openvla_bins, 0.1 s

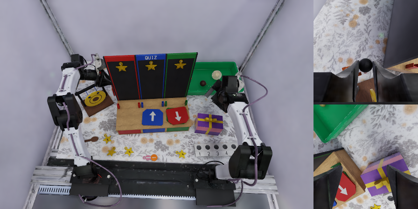R 303 -21 955, 15 -12 98, 77 63 -4, 85. L -260 -135 1037, 87 -2 48, 29 82 -50, 26. Camera 999, 1 -51 -86

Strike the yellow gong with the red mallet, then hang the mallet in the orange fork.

128 128 128 128 128 128 255 126 125 129 129 128 128 0
